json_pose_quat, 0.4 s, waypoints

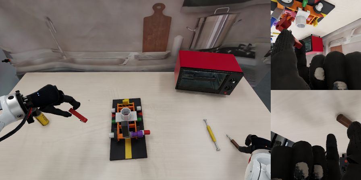R 349 -488 47, 44 24 -87, -47 88 1, 28, tips -7 -135 193, 0 -176 189, -4 -127 90, 6 -125 86, 10 -127 69. L 400 221 260, -13 -52 -84, 87 -47 16, 10, tips -15 149 186, -15 161 176, -11 134 94, -1 132 79, 10 126 67. Camera 93 -15 699, 68 1 -73, 0 -100 -2
{"right": {"position": [0.349, -0.488, 0.047], "rotation": [0.249, -0.232, 0.938, 0.065], "gripper": 0.028, "thumb": [-0.007, -0.135, 0.193], "index": [0.000, -0.176, 0.189], "middle": [-0.004, -0.127, 0.090], "ring": [0.006, -0.125, 0.086], "little": [0.010, -0.127, 0.069]}, "left": {"position": [0.400, 0.221, 0.260], "rotation": [0.202, 0.837, 0.471, -0.192], "gripper": 0.010, "thumb": [-0.015, 0.149, 0.186], "index": [-0.015, 0.161, 0.176], "middle": [-0.011, 0.134, 0.094], "ring": [-0.001, 0.132, 0.079], "little": [0.010, 0.126, 0.067]}}

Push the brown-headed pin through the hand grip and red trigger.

{"right": {"position": [0.351, -0.494, 0.043], "rotation": [0.254, -0.220, 0.940, 0.061], "gripper": 0.026}, "left": {"gripper": 0.000}}
